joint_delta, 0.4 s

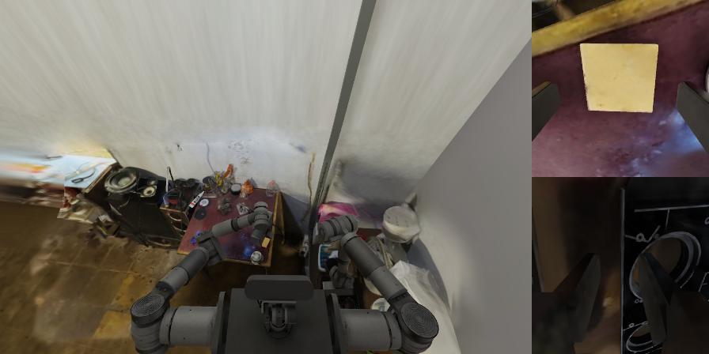R joints -13 113 -87 -100 -109 -21 -42, 223 -369 49, -16 -29 -94, -1 -96 29, 21. L joints -143 -103 155 -94 -49 120 27, 417 64 382, 1 0 -100, -92 40 -1, 68. Camera -98 15 1470, 65 3 -76, 2 -100 -2

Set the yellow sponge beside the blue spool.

R630410585376401487522501 L529504510498532491511501
